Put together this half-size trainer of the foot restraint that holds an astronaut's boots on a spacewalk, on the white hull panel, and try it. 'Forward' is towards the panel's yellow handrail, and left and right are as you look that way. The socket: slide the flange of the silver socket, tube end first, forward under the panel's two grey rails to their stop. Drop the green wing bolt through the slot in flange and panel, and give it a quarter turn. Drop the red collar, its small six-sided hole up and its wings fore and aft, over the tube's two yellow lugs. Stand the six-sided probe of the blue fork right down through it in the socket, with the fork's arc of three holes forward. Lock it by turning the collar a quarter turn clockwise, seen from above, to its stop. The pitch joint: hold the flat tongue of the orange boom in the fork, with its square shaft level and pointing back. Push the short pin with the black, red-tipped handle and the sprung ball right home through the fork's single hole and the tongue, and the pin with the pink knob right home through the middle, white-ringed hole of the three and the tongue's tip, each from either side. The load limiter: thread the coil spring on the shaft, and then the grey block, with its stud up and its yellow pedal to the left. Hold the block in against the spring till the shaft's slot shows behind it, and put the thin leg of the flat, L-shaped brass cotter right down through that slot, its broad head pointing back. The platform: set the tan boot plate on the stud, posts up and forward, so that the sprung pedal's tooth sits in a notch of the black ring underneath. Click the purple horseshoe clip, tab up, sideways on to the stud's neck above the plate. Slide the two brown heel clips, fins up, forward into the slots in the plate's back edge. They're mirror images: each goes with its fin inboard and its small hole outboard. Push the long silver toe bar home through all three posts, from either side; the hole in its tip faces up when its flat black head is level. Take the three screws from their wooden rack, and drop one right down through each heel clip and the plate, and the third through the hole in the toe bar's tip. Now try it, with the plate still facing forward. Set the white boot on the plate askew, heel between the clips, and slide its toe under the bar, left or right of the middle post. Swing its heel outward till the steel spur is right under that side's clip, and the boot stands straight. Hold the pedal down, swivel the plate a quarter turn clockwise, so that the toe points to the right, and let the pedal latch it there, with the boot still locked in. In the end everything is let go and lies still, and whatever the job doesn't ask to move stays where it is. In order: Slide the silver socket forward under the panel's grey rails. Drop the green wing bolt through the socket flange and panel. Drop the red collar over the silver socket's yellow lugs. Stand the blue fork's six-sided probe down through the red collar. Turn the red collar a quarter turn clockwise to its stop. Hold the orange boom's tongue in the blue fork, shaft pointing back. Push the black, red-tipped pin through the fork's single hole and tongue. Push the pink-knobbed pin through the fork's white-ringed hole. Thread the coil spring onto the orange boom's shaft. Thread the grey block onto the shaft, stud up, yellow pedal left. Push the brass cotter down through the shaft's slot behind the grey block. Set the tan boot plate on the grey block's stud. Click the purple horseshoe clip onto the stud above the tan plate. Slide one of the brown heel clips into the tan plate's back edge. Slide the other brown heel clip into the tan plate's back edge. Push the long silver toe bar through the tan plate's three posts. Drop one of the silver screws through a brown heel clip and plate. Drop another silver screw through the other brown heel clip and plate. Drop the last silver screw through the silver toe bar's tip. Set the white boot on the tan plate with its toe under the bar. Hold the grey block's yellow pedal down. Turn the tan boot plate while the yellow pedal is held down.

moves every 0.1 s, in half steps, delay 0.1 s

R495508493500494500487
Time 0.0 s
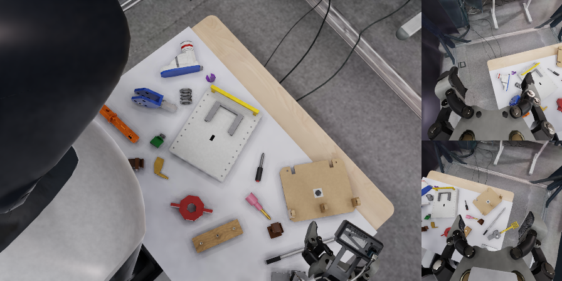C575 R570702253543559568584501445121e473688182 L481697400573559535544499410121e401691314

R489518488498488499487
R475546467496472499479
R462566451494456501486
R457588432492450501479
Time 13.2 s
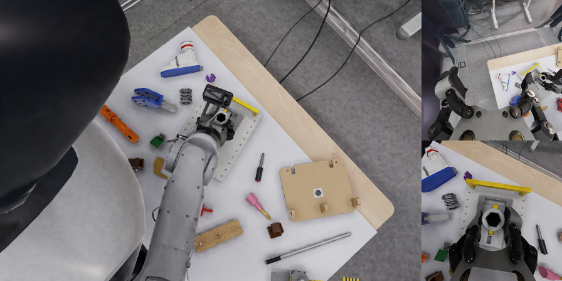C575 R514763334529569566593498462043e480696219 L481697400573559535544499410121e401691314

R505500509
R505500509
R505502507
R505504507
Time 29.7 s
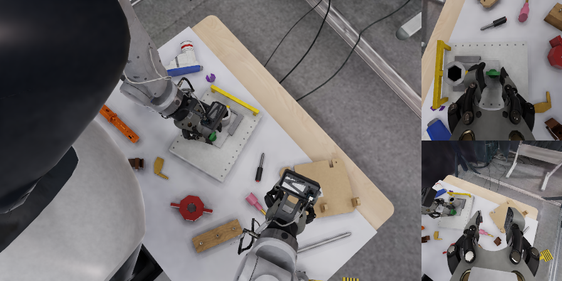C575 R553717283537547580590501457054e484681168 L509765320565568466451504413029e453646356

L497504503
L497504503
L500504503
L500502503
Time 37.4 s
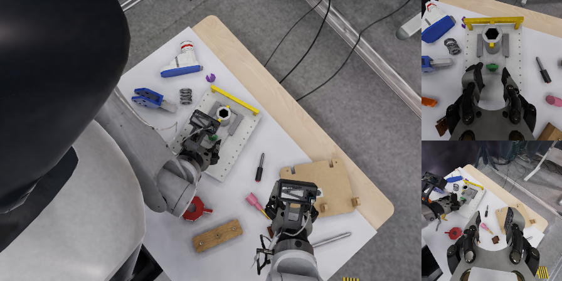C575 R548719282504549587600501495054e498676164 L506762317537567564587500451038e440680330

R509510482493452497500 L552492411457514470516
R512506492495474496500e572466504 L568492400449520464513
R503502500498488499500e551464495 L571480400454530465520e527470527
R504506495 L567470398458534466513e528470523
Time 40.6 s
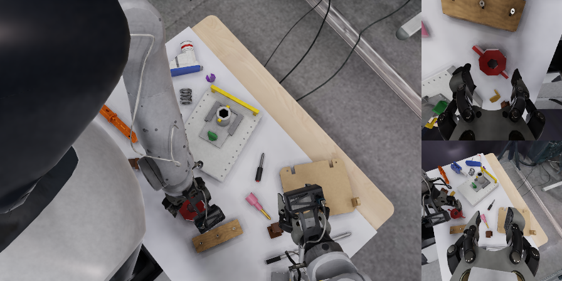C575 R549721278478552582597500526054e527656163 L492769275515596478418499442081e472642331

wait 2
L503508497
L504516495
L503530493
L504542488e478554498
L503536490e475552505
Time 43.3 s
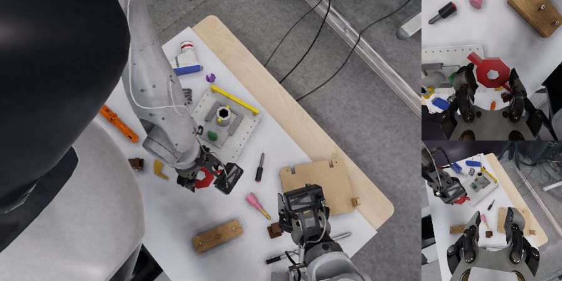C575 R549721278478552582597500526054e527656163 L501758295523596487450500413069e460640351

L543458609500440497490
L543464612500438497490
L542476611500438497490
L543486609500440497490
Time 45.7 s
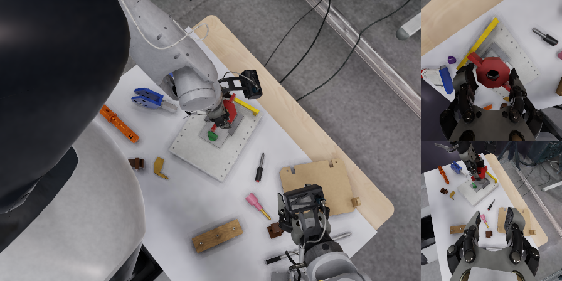C575 R549721278478552582597500526054e527656163 L515757334528596507524500403070e447643361

L500508500
L500508500
L500508500
L500508500
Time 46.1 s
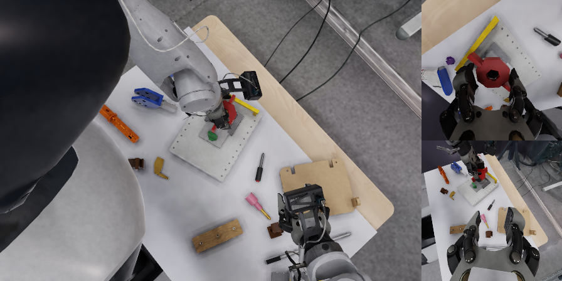C575 R549721278478552582597500526054e527656163 L515758334528596507524500403070e448644361

L500500500
L500500500
hold
hold
L500500500500500500514
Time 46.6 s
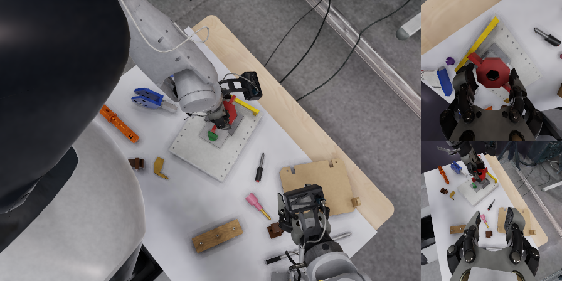C575 R549721278478552582597500526054e527656163 L515759334528596507524500403070e448644360

L500500500500500500512
L500500500500500500508
hold
hold
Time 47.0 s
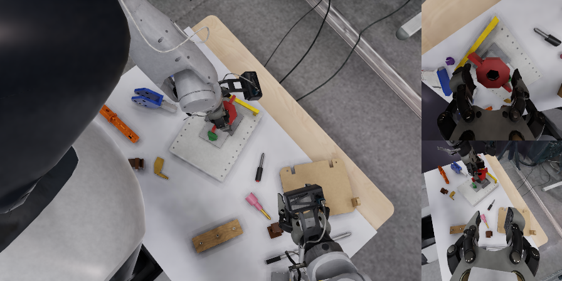C575 R549721278478552582597500526054e527656163 L515759334528596507524500403080e448644361

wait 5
L498494499
L496488499
L490468500500498500500
L486454501500496500500
L475452505493478499495
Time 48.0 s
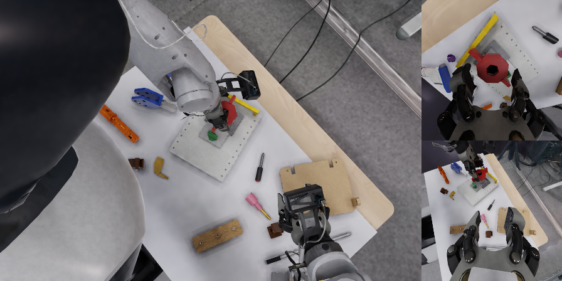C575 R549721278478552582597500526054e527656163 L513754333528596508525500403080e444643363

L463458511487462500495
L452476515480444499490
L443490516477430500490
L435502517476426501490e409540517
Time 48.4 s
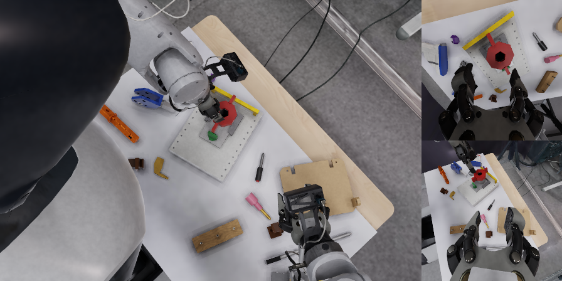C575 R549721278478552582597500526054e527656163 L506748336526596507555491417072e434643368

L437504514474426500490e410536509
L436506518476426501490
L435510520474424500490
L432514517473424501490
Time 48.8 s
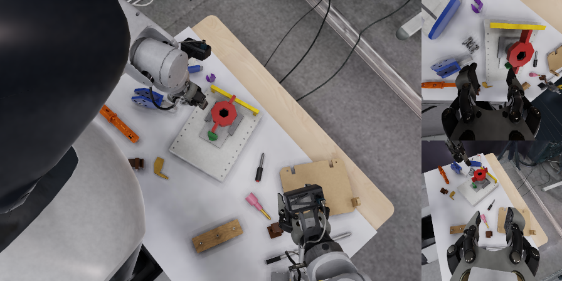C575 R549721278478552582597500526054e527656163 L494749340524597504589480460058e415652370

L434516518475424503494e430500500
L436516518476424501500e442484505
L434518524477428502500
L431522521477428502500
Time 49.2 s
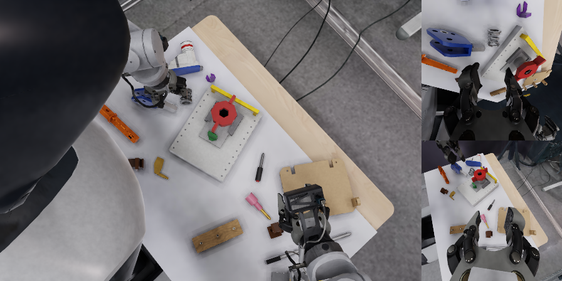C575 R549721278478552582597500526054e527656163 L481751343523597498596477519051e400654369

L431524521477426502500
L431526519476426501500
L432528520476426504500
L434532518476428504500
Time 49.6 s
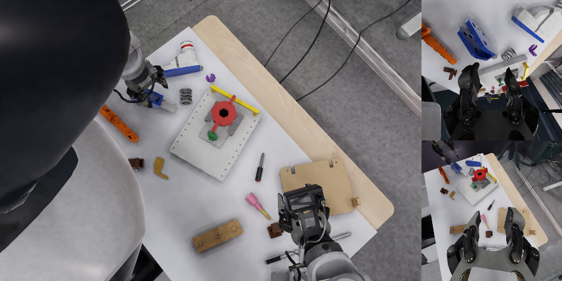C575 R549721278478552582597500526054e527656163 L469756347526596494570486569051e388652366

L438536519477430502500
L450544514483448502500
L467548509489464501500
L486536501493480502500
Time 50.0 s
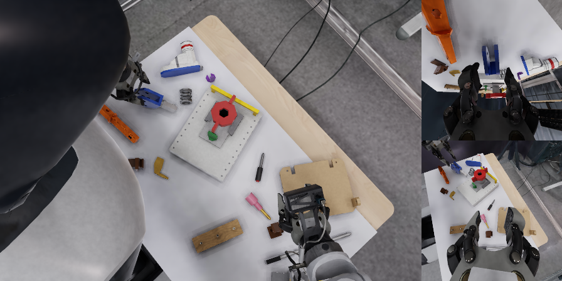C575 R549721278478552582597500526054e527656163 L459764351528596492534498594051e381652364

L497524497496494502500
L504510498
hold
hold
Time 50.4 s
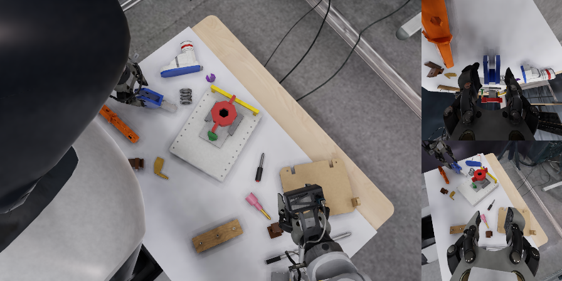C575 R549721278478552582597500526054e527656163 L458768351528596492528500596051e382654363

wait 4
L503508500
L504514498
L507530498
L509542495
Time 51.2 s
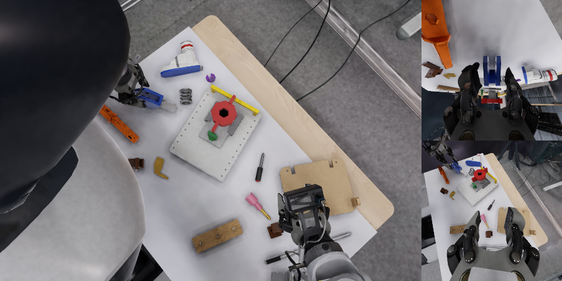C575 R549721278478552582597500526054e527656163 L459771351528595491528500596051e383656362

L507536495
L504526495
L500512500502500501460
L498504499502500501460
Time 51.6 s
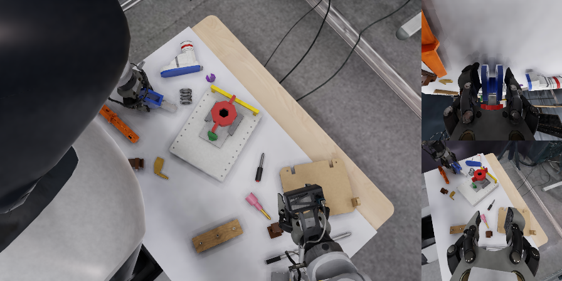C575 R549721278478552582597500526054e527656163 L460776350528596491528501596045e386660361

L499502502500500500461
L499502502500502500461
L497500500500500500461
L497500500
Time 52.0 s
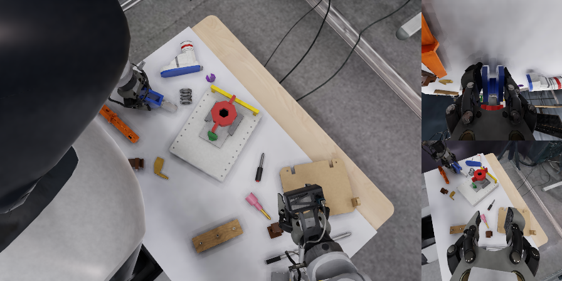C575 R549721278478552582597500526054e527656163 L461777350528596491528501596040e386660361

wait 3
L499494502
L499488502
L506468502504504501490
L513448503507508501490
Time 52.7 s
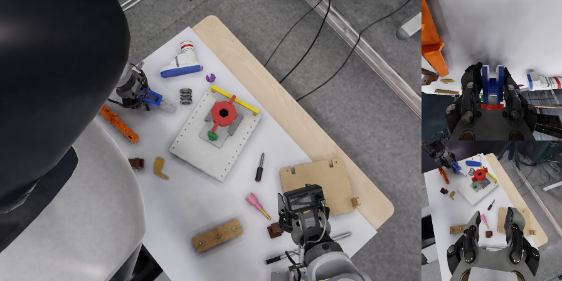C575 R549721278478552582597500526054e527656163 L460775349527596491529501596040e386659362

L538430500517524504490
L556424501528538507490
L579420492535550508490
L587424488540558511490
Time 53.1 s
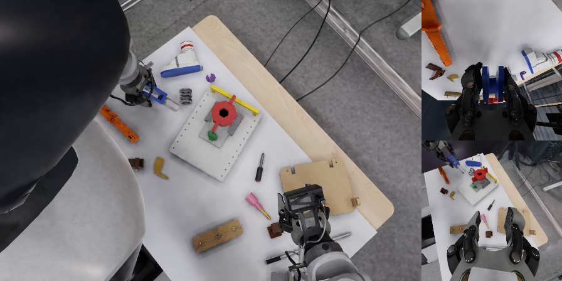C575 R549721278478552582597500526054e527656163 L465762350520598501548489587040e389657364

L595426484541562513490
L595428487542562511490
L594432489542562511490
L594436489544562512490
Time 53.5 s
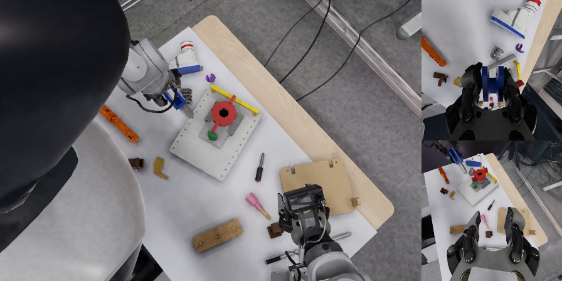C575 R549721278478552582597500526054e527656163 L482749347514596523582475552040e407659366

L594440489544562512490e621478497
L591442489544562512490e622462496
L590444493546562514490
L592448492546562514490
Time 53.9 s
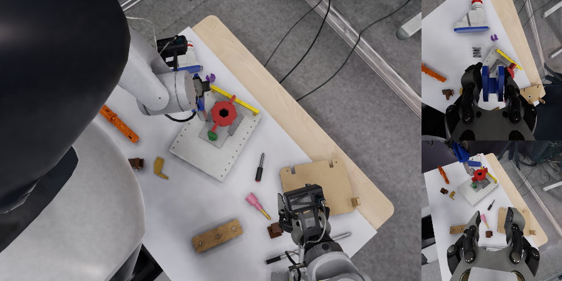C575 R549721278478552582597500526054e527656163 L499737345519587545597477502040e429655364

L587458491544560512490e603448475
L584466491542556511490e601436471
L568484499535544511490
L548504501525530505490
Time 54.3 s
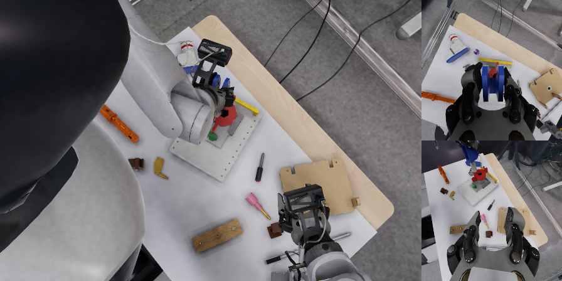C575 R549721278478552582597500526054e527656163 L516731342534574559589495455040e448647359

L524514502513516503490
L510512500504506501490e537468483
L506506499e530466488
L511492506506502499490
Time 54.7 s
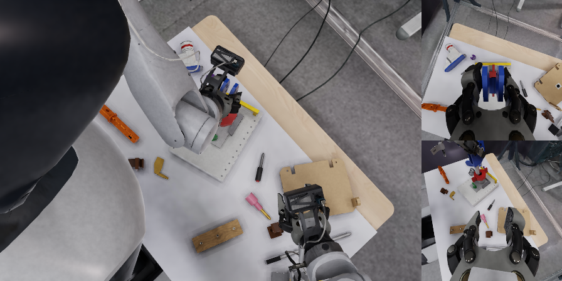C575 R549721278478552582597500526054e527656163 L519734342537572559586498449040e454645355

L506494505
L504494501
L504496501
L504496501
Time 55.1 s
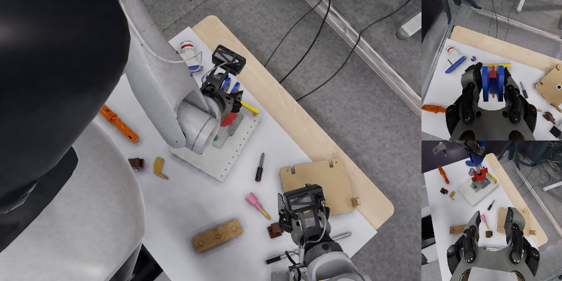C575 R549721278478552582597500526054e527656163 L519734342537571560586499449040e455643355

L504496501
L504496501
L504496501
L504496501
L504496501
L504496501
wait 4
L500504500498500499505
L500508500
L499512502e519478489
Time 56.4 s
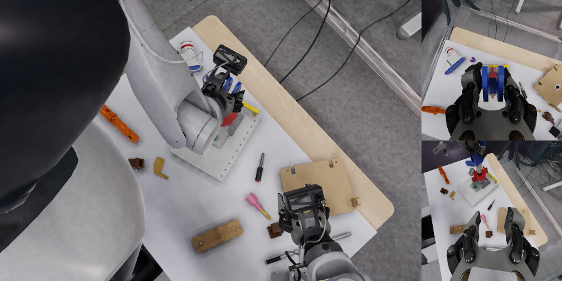C575 R549721278478552582597500526054e527656163 L520733342538570560586498448040e456643354

L496514502e527470486
L500506503
L499508502
L497512500e521480484
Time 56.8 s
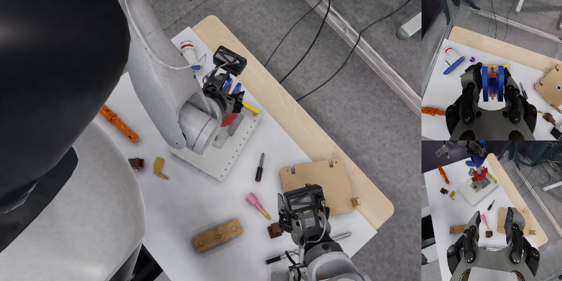C575 R549721278478552582597500526054e527656163 L520735342538570560586498448040e459639352

L496512499e525476482
L500506503
L499510502
L497512500
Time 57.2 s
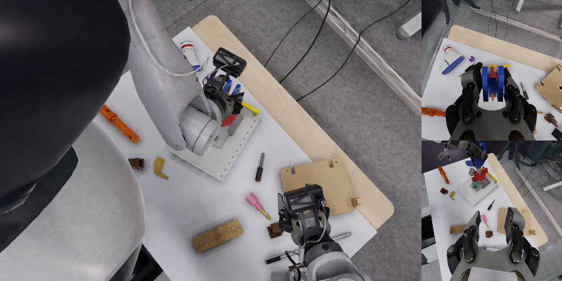C575 R549721278478552582597500526054e527656163 L520737342537571560586498448040e463637349

L498516499e517490483
L498518499e518490481
L502512501
L500514500
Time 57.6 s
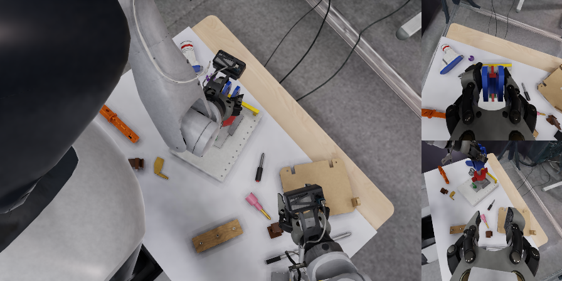C575 R549721278478552582597500526054e527656163 L520740342537571560586498448040e464636347

L500516500
L500516500
L498516499e507502488
L498516499e507502488
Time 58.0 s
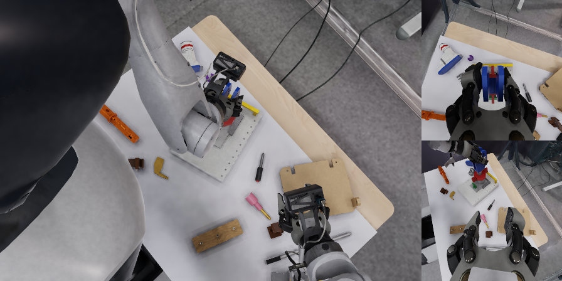C575 R549721278478552582597500526054e527656163 L520742342537571560586498449040e465638346

L500514500
L500516500
L498516499
L498514499
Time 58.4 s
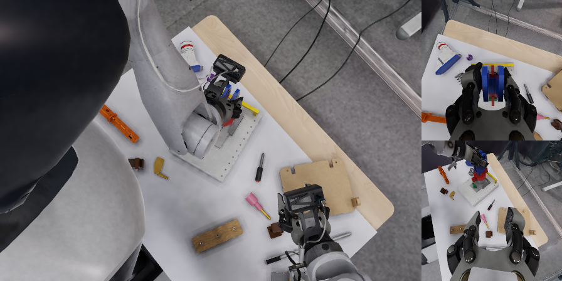C575 R549721278478552582597500526054e527656163 L520745342537571560586499448040e466639344

L498512499
L498510499
L498510499
L500510500
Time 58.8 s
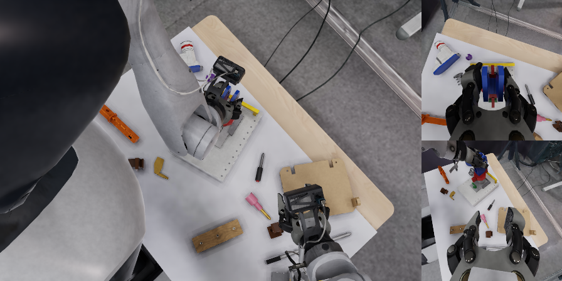C575 R549721279478552582597500526054e527656163 L520747342537571560586498448040e466640344

L500508500
L500500500
hold
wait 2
L500500500500500500514
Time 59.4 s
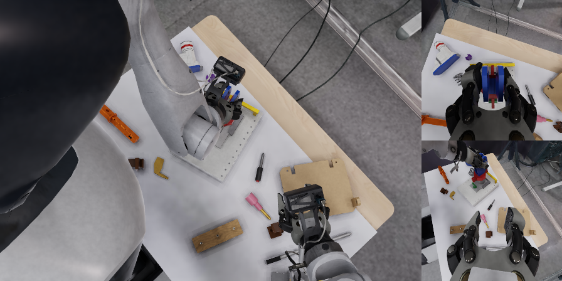C575 R549721279478552582597500526054e527656163 L520747342537571560586499448040e466641344

L500500500500500500512
L500502500500500500508
hold
hold
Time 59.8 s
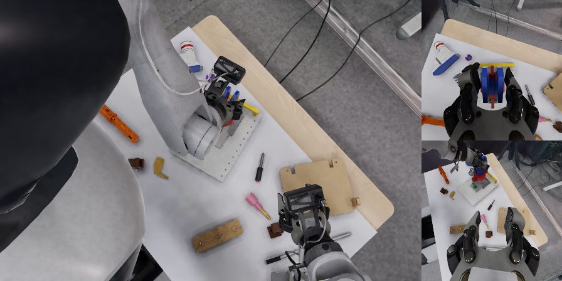C575 R549721279478552582597500526054e527657163 L520747343538570560586498448050e466640344

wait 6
R507500511500496500494 L497494497
R514500521500494500494 L493490492
R522504556503484497489 L488474483
R522510584505472497489 L485460477
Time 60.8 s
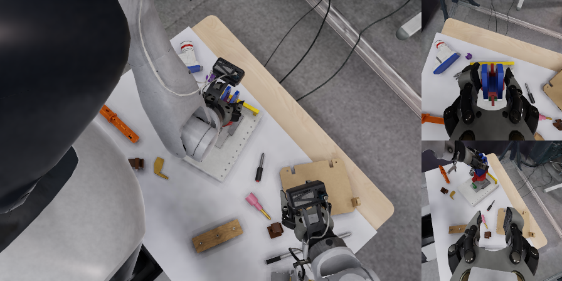C575 R550721281474553581595500531048e528660168 L519746341538571560585499448050e466639344

R512514615508464496489 L480434486501504498500
R498522627508458496489e591502648 L476414498503510497500
R472532621505458497489e591470645 L466396524505518494500
R460550607499458492489e570470652 L456388539506524492500e469378547
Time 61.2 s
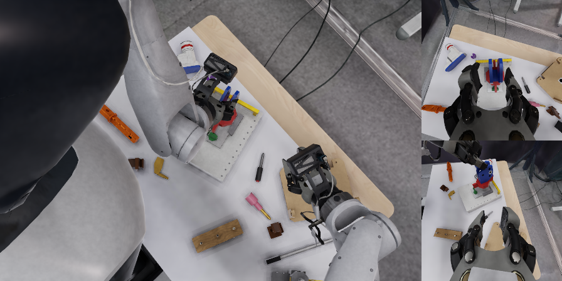C575 R548728304452550572582496557030e538670194 L513729339544569558581497442050e463626351

R437554593496468492489 L441394557508530491500e454372548
R419556584494478495489 L433398567512536489500
R397560563493488499489 L417420577513538490500
R391562548493496499490 L412438580512540489500
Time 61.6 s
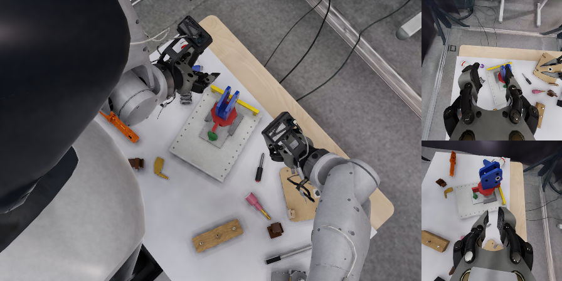C575 R534739320443555561571495570015e542670214 L501710350565560547562495422050e452606360

R387562522493498502492e479522519 L403474588514542489500
R387560506493500502494e482520506 L399500593514542489500
R419556491493498499495 L408540582513534493500
R445548489 L425562573512526494500e455570543
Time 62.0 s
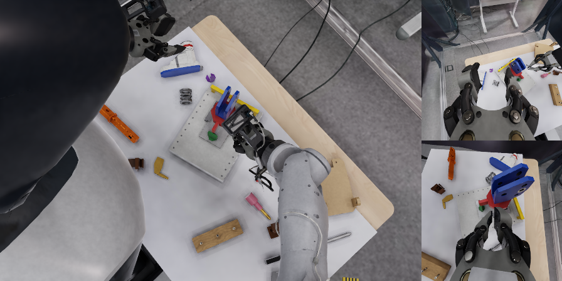C575 R517750323444557560572498569001e538674218 L486707363581550530537496407050e441600366

R475534493 L450560542507516498500e449564541
R488522496 L470544527503504500500
R496508502 L491520508
R497504500 L499506502e487506507
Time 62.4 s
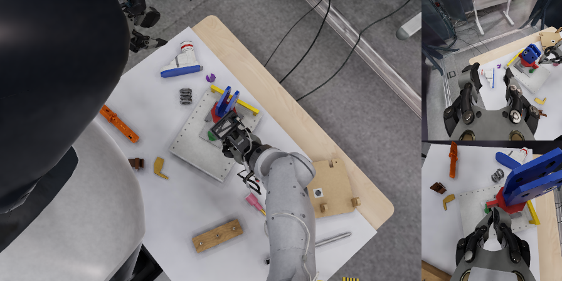C575 R512756322443558559571499570000e536677219 L478717371585548523526500404050e435610371

Le488500506
hold
hold
hold
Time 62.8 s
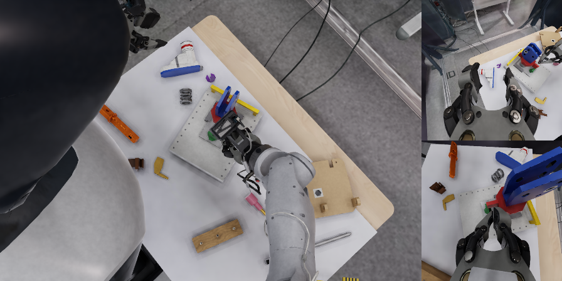C575 R512756322443558559571499570000e536677219 L478718371585547523526499404050e434610372

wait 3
R495500503
R491500505
R489500507
R489500507500508500500
R488500506500516500500
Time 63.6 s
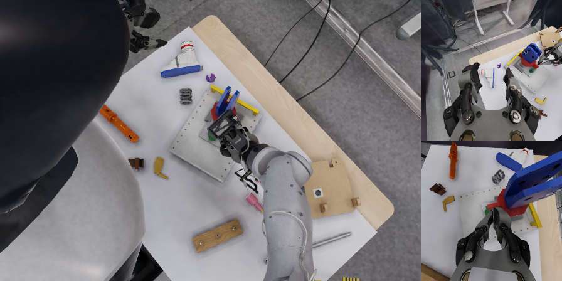C575 R510756323444557560572499569000e535677219 L478718371585547523526499404050e434610372

R487500500500518500500
R494500498500510500500e501500486
R494500501502510501500e500500487
R496498505500514500500
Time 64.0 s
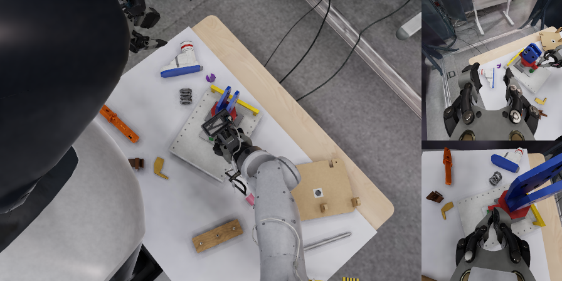C575 R508756324450557566579498561000e534679215 L478718371585547523526499404050e434610372

R489500501499516502500
R494498501500512500500
R494500501500512500500
R496500505500516500500
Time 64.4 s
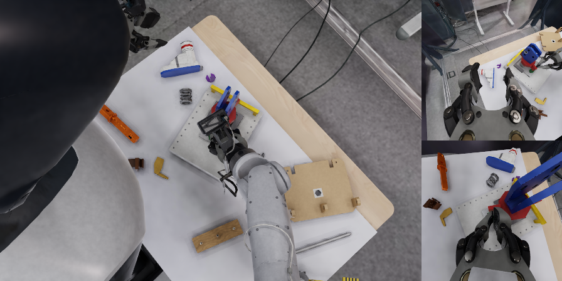C575 R507756325458557571586498552000e532680212 L478717371585547523526500404050e434610372

R491500505499518502500
R493500502499510502500
R493498502500510500500
R498498506500516500500
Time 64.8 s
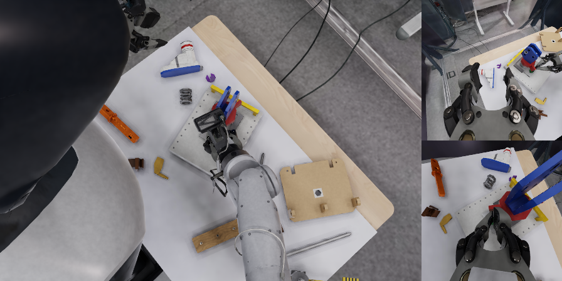C575 R506757326464557574590498544000e530682210 L478717371585547523526500404050e434610372

R491498505499518502500
R495500503499510502500
R492498507502510501500
R497498510500516500500
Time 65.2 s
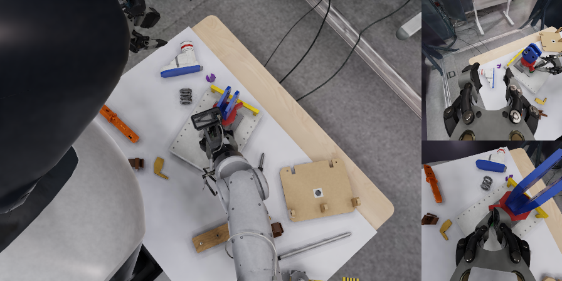C575 R505757327472557578594498535000e528684208 L478717371585547523526500404050e434610372

R488498508499518502500
R492496507502510501500
R492496507502510501500
R497498510500516500500
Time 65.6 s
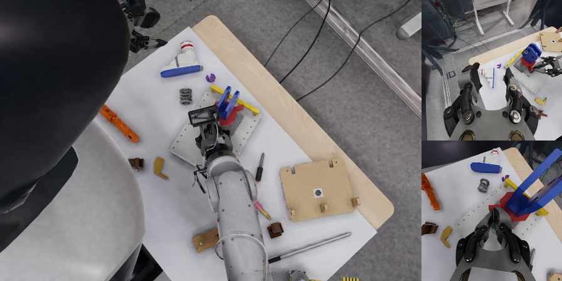C575 R504757329480556580597498525000e525685208 L478717371585547523526500404050e434610372

R491498511499518502500
R491498511499518502500
R493496512500518500500
R491496514502518501500e466518501
